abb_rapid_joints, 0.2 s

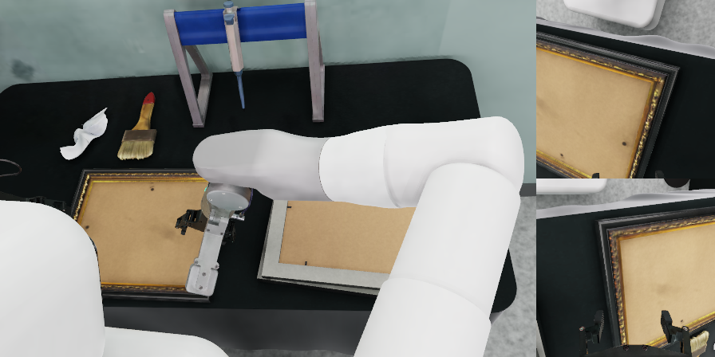R joints 89 22 -114 -96 -11 -9 40, 354 56 81, 4 41 -91, 6 91 41, 69. L joints -60 85 82 -96 48 -47 -22, 374 375 89, 22 -31 -92, -23 90 -36, 68. Camera 11 -208 875, 50 17 -85, 9 -99 -14
T_ROB_R: MoveAbsJ [88.6,22.0,-114.4,-96.1,-11.0,-8.7,39.5], vmax, fine, tool0;
T_ROB_R: g_MoveTo 69.3;
T_ROB_L: MoveAbsJ [-60.4,84.7,81.7,-95.5,48.0,-47.5,-22.4], vmax, fine, tool0;
T_ROB_L: g_MoveTo 68.2;

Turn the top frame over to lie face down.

T_ROB_R: MoveAbsJ [89.2,20.4,-115.5,-96.4,-13.5,-9.0,39.6], vmax, fine, tool0;
T_ROB_R: g_MoveTo 68.9;
T_ROB_L: MoveAbsJ [-59.4,85.6,82.3,-97.0,55.6,-49.4,-16.7], vmax, fine, tool0;
T_ROB_L: g_MoveTo 69.4;
